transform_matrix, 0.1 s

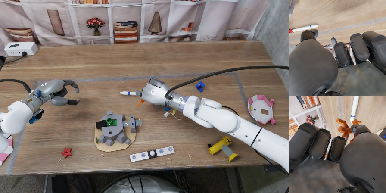R 543 -53 133, 61 9 -79, -52 -70 -48, 10, tips -43 -154 229, -43 -172 229, -14 -138 140, 5 -143 133, 21 -150 124. L 564 233 135, 10 -50 -86, 98 19 0, 38, tips -68 144 222, -67 192 221, -32 150 130, -10 154 129, 2 168 110. Camera 34 -9 875, 57 -4 -82, -7 -100 0
right matrix: 0.599 -0.522 0.607 0.543 -0.705 -0.703 0.091 -0.053 0.379 -0.482 -0.790 0.133; gripper: 0.010; thumb: -0.043 -0.154 0.229; index: -0.043 -0.172 0.229; middle: -0.014 -0.138 0.140; ring: 0.005 -0.143 0.133; little: 0.021 -0.150 0.124
left matrix: -0.160 0.982 0.099 0.564 0.848 0.188 -0.495 0.233 -0.505 0.004 -0.863 0.135; gripper: 0.038; thumb: -0.068 0.144 0.222; index: -0.067 0.192 0.221; middle: -0.032 0.150 0.130; ring: -0.010 0.154 0.129; little: 0.002 0.168 0.110

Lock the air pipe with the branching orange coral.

right matrix: 0.665 -0.402 0.629 0.529 -0.573 -0.816 0.084 -0.038 0.480 -0.416 -0.773 0.139; gripper: 0.001
left gripper: 0.041; thumb: -0.068 0.145 0.222; index: -0.067 0.191 0.221
